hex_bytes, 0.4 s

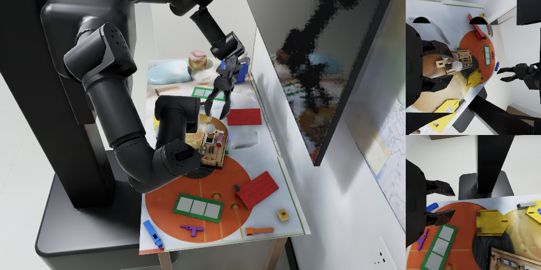R -174 914 695, -38 93 -2, 93 38 1, 47. L 50 913 1015, -29 73 -62, -91 -1 42, 56. Camera 1032, 0 71 70, 100 0 0

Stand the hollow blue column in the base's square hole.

5926A88865E85B26318D87FD7FB7F0800800800797
